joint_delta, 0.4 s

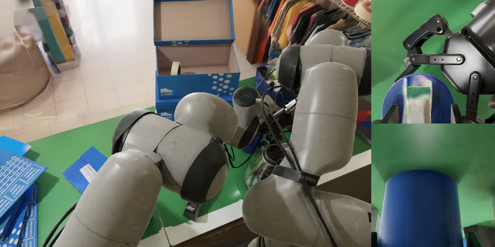R joints -34 55 -13 -98 50 99 17, 439 -454 59, 7 82 -57, -99 10 2, 89. L joints -55 56 -3 -85 -4 168 -9, 431 -450 118, 20 -40 -89, -72 -68 14, 57. Camera -97 58 1003, 58 -24 -78, -38 -93 0

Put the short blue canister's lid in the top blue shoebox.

R500507501502505511485500 L496512507515500499497443
